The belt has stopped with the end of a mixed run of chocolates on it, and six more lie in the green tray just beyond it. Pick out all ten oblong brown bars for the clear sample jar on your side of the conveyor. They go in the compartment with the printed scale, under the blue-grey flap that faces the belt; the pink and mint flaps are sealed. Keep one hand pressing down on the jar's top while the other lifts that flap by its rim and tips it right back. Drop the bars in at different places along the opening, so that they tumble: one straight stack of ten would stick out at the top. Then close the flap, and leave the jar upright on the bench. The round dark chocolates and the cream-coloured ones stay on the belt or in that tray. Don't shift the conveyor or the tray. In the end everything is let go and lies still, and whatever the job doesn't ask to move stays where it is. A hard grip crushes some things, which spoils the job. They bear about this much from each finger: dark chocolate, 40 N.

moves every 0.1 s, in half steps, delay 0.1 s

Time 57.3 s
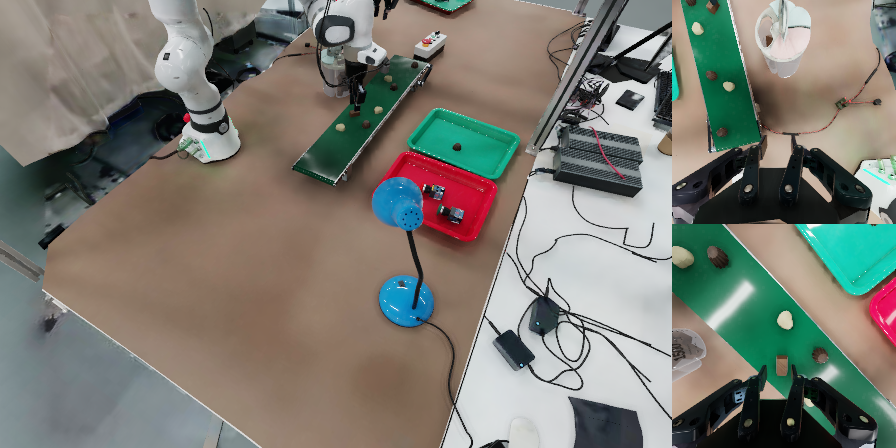C553 R508688520500600500529500404042e417550497 L536661627488598487429500570042e490549732

R497532492
R500532493499502498500
R502520496
R502514499
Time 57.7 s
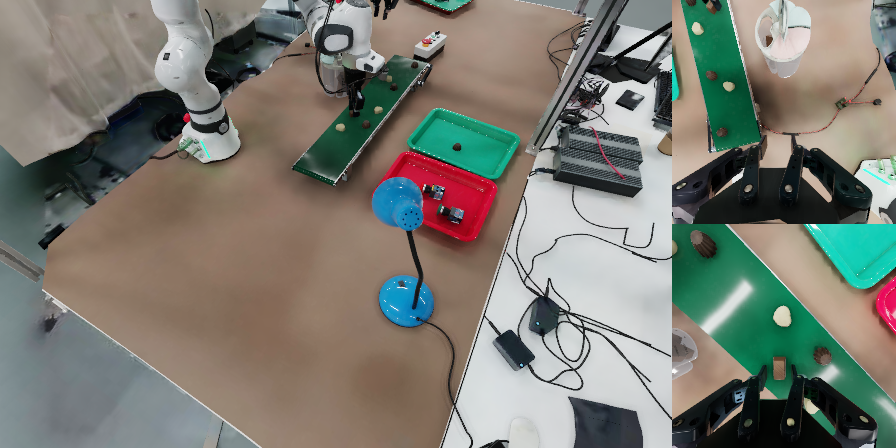C553 R507694519500600500528500404042e420551497 L536661627488598487429500570042e490549732

R500506500
hold
hold
hold
R503500500502502499460
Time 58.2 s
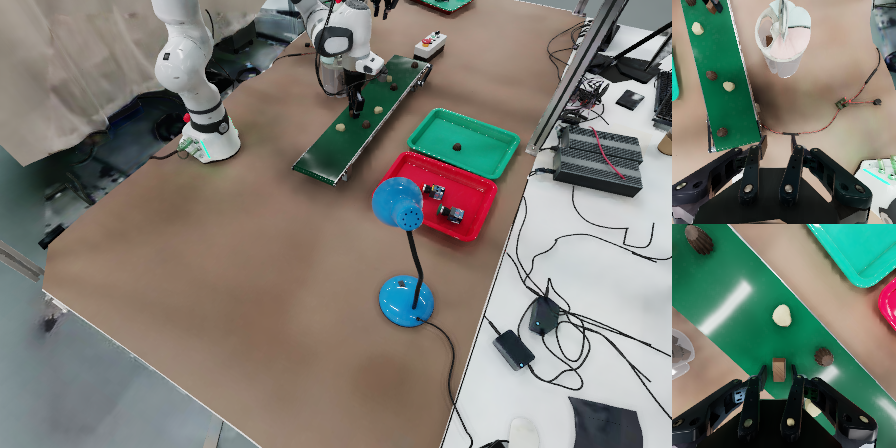C553 R507695519500600500528500404042e420552497 L536661627488598487429500570042e490549732

R503500500503502500460
R500500500501500502461
R500500500501500502471
R501476512500500500480
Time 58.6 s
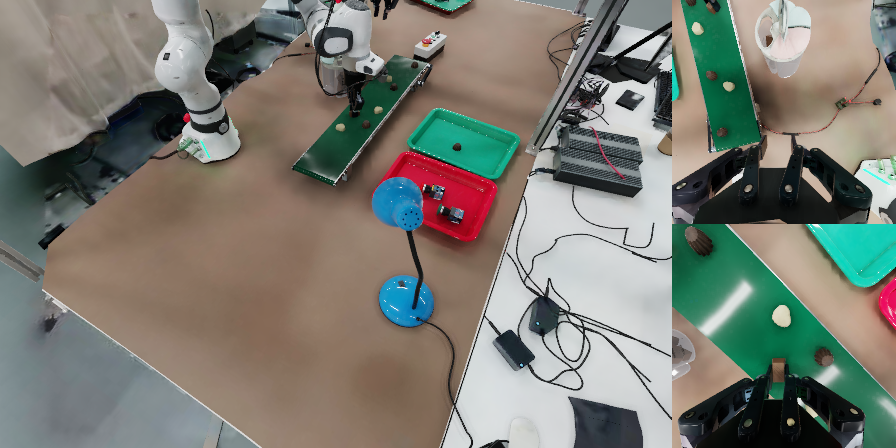C553 R507695519500600500527500404021e420552497 L536661627488598487429500570042e490549732

R498454521500500500480
R493426562507482493480
R489416597517466485490
R485430625530450480490
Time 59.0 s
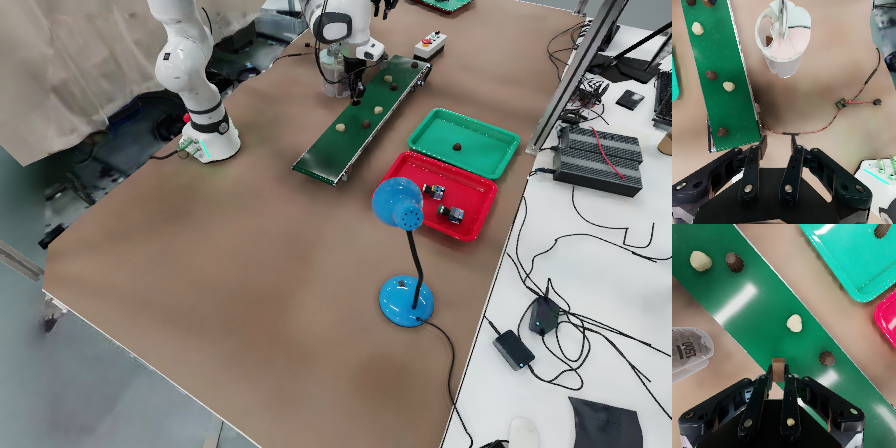C553 R508684527504600503536502407021e414549499 L536661627488598487429500570042e490549732

R485448625535442480490
R494474576525462487490
R493474582527464490490
R492462607533450488490
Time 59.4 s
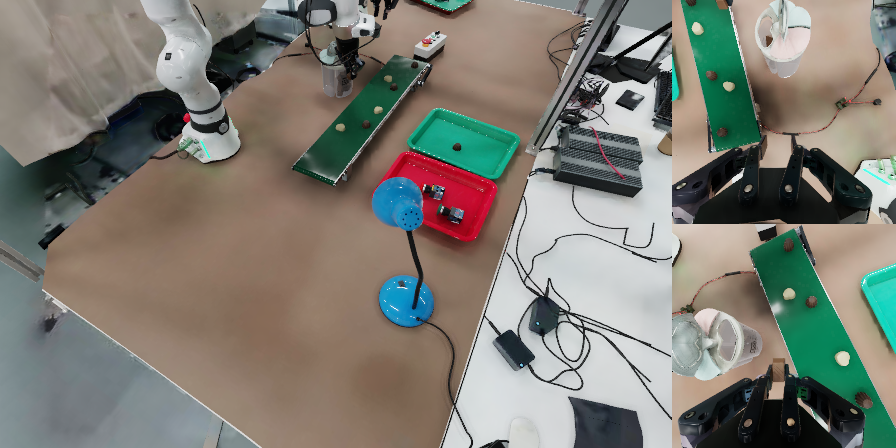C553 R506675549511596525566512425021e405547502 L536661627488598487429500570042e490549732

R484464645536454491490
R484484635525470497490
R489514587510486500490
R494520556
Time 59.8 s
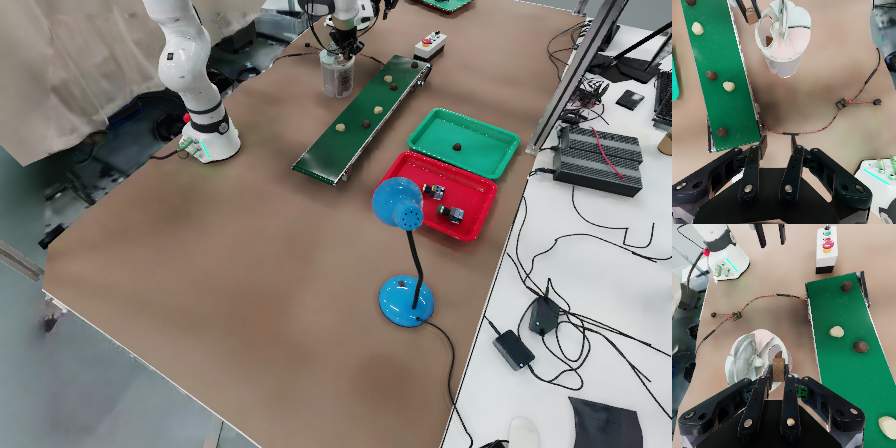C553 R502670574505589545584521449021e408548504 L536661627488598487429500570042e490549732

R497512520
R499502508
R502496499
hold
